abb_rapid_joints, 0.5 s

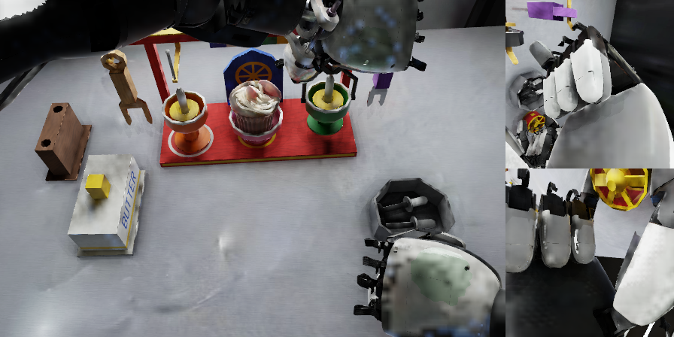R joints -63 -54 41 -8 31 -115, 322 -142 24, 4 -1 -100, -35 -93 0, 49, tips 43 110 70, 45 36 76, 27 74 5, 40 74 -9, 51 73 -27. L joints 11 -95 98 117 -36 2, 545 -64 145, 0 0 -100, 1 -100 0, 40, tips 35 -106 71, 35 -40 72, 12 -75 5, 24 -76 -10, 38 -78 -26. Camera 168 25 491, 56 3 -82, -2 -100 -5
T_ROB_R: MoveAbsJ [-63.0,-53.8,40.6,-8.4,31.3,-115.0], vmax, fine, tool0;
T_ROB_R: g_MoveTo 49.5;
T_ROB_R: Set_thumb [42.6,110.3,69.7];
T_ROB_R: Set_index [45.3,35.7,76.2];
T_ROB_R: Set_middle [26.9,74.4,4.6];
T_ROB_R: Set_ring [40.2,74.3,-9.0];
T_ROB_R: Set_little [51.3,72.9,-27.1];
T_ROB_L: MoveAbsJ [11.4,-94.8,97.7,117.2,-36.3,2.5], vmax, fine, tool0;
T_ROB_L: g_MoveTo 39.6;
T_ROB_L: Set_thumb [34.5,-105.6,70.7];
T_ROB_L: Set_index [35.0,-40.0,72.4];
T_ROB_L: Set_middle [12.3,-74.6,4.9];
T_ROB_L: Set_ring [24.2,-76.5,-9.7];
T_ROB_L: Set_little [38.0,-77.5,-25.9];

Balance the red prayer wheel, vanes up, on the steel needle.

T_ROB_R: MoveAbsJ [-56.3,-47.1,36.5,-17.3,28.3,-104.8], vmax, fine, tool0;
T_ROB_R: g_MoveTo 30.5;
T_ROB_R: Set_thumb [42.6,110.4,69.7];
T_ROB_L: MoveAbsJ [7.9,-78.3,76.9,124.5,-32.5,-8.5], vmax, fine, tool0;
T_ROB_L: g_MoveTo 45.8;
T_ROB_L: Set_thumb [34.6,-105.0,70.5];
T_ROB_L: Set_index [35.0,-40.5,72.3];
